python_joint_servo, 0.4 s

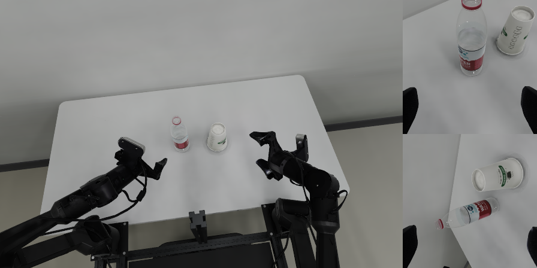R joints -13 29 -30 45 58 39, 171 -213 263, 71 45 -54, -51 -20 -84, 98. L joints -58 53 -34 38 32 -48, 206 120 229, 64 -42 -64, -56 -83 -1, 92. Camera -108 -25 940, 46 -3 -89, -11 -99 -2
right.servo_j([-0.234, 0.501, -0.529, 0.779, 1.021, 0.679])
right.gripper.move(0.098)
left.servo_j([-1.011, 0.928, -0.586, 0.672, 0.558, -0.829])
left.gripper.move(0.092)

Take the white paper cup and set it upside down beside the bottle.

right.gripper.move(0.100)
left.servo_j([-1.011, 0.925, -0.586, 0.682, 0.542, -0.833])
